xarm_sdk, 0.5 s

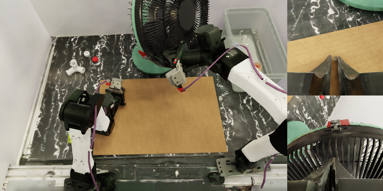R 360 -46 302, 36 82 -45, 24 38 89, 0. L 412 147 20, 92 -37 -17, -37 -93 -1, 8. Camera -171 63 942, 50 -1 -86, -11 -99 -5
right.set_servo_cartesian([359.7, -46.0, 301.9, 116.6, -3.3, 154.3])
right.set_gripper_position(0)
left.set_servo_cartesian([412.3, 146.9, 20.2, -178.3, -80.3, -23.5])
left.set_gripper_position(79)

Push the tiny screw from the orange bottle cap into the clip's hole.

right.set_servo_cartesian([359.7, -46.0, 301.8, 116.7, -3.3, 154.3])
left.set_servo_cartesian([413.2, 144.7, 20.5, -179.9, -80.8, -21.8])
left.set_gripper_position(73)
